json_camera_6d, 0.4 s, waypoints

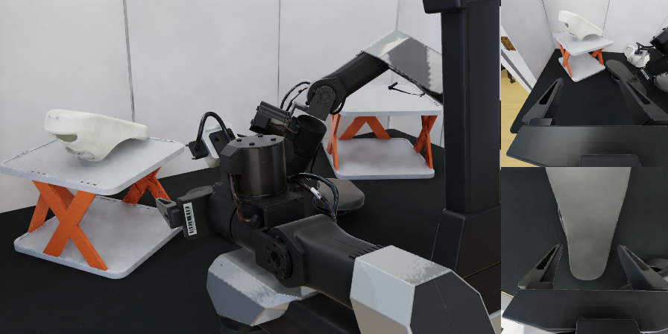R 38 78 1093, -35 78 52, 42 -37 83, 95. L -72 35 755, -51 -18 84, 85 -26 46, 95. Camera 553, -1 -93 -38
{"right": {"position": [0.038, 0.078, 1.093], "rotation": [-0.838, -0.509, 0.198, 0.420, -0.368, 0.829], "gripper": 0.095}, "left": {"position": [-0.072, 0.035, 0.755], "rotation": [-0.134, -0.950, -0.282, 0.848, -0.257, 0.463], "gripper": 0.095}}

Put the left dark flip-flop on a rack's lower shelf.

{"right": {"position": [0.025, 0.103, 1.111], "rotation": [-0.836, -0.512, 0.197, 0.421, -0.371, 0.828], "gripper": 0.095}, "left": {"position": [-0.072, 0.035, 0.755], "rotation": [-0.134, -0.950, -0.282, 0.848, -0.257, 0.463], "gripper": 0.095}}
